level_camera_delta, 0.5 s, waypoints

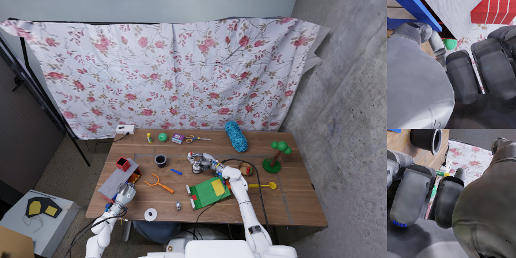R -9 1054 659, -98 6 -20, 13 -56 -82, 46, tips -61 -140 231, -59 -195 231, -26 -143 131, -7 -150 124, 12 -154 121. L -403 1139 534, -46 44 77, 60 -50 63, 0, tips -46 161 220, -48 166 221, -20 146 129, -1 149 124, 18 153 119. Camera 1251, 0 75 66, 100 0 0

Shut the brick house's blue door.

R512496499501500499502t500499500i500501500m500500500r500500500 L504491501500500500500t500500500i500500500
